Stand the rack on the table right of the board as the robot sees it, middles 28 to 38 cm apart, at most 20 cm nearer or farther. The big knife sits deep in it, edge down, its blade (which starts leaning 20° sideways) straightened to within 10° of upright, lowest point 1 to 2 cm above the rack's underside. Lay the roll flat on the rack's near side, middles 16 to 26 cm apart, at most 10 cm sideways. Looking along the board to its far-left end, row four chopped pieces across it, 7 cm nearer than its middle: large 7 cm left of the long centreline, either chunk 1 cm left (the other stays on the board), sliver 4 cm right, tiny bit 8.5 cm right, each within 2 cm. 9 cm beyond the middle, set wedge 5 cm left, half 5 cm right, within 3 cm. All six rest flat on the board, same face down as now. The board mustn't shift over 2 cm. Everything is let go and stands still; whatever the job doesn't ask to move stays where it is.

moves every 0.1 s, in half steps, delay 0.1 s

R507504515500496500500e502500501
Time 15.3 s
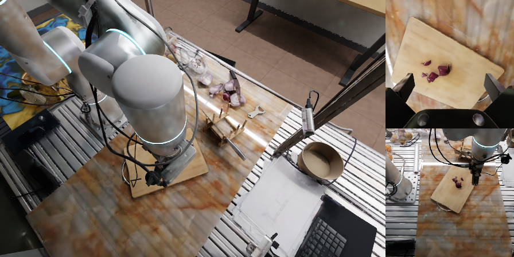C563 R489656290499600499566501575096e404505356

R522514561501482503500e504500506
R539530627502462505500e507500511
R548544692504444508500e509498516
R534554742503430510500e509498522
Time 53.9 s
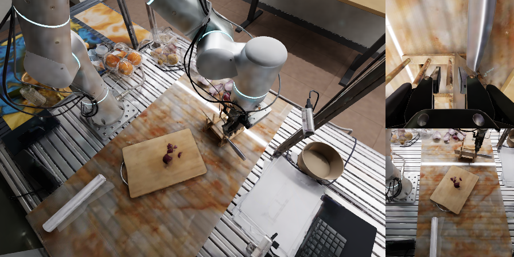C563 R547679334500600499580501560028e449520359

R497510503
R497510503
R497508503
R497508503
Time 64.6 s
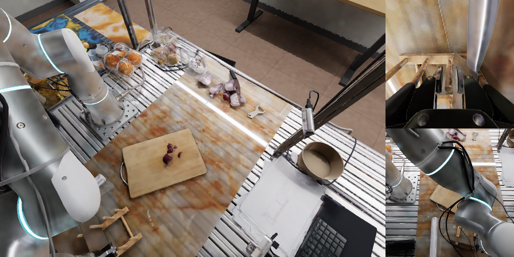C563 R436681220500600500580500560025e411521317

R502486501
R502474501
R503464497
R505460493
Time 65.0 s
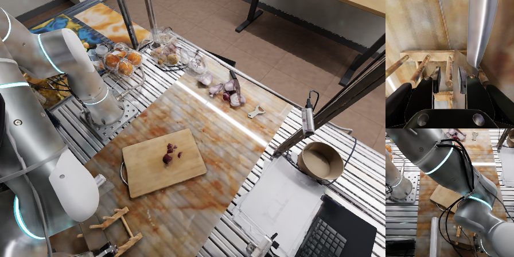C563 R435679221499600501580500560028e410520318

R505460491
R505460491
R505466493
R499468496
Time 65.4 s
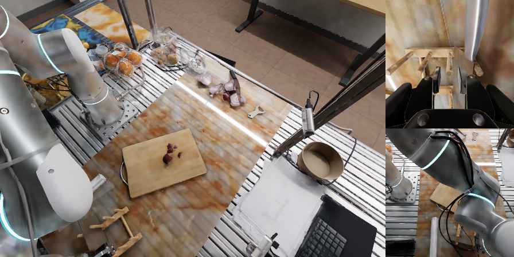C563 R436673221500600500580500560028e409518321

R492468497
R486478497
R484488498
R480496501500498500500
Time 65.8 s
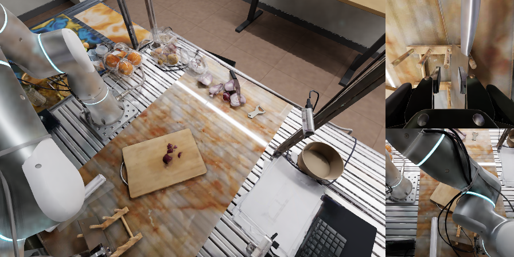C563 R434669221500600500580500560028e407517323

R482496504
R484496503
R485496501
R485496501
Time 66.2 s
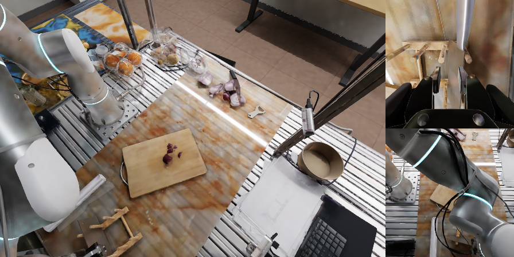C563 R431669222500600500579500561028e406516324

R487496500498498499500
R489496500
R489498500
R491496501
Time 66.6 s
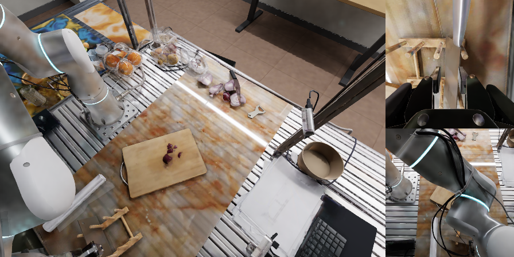C563 R429669222500600500579500562028e405516325

R492496499
R492496499
R492496499
R492496499
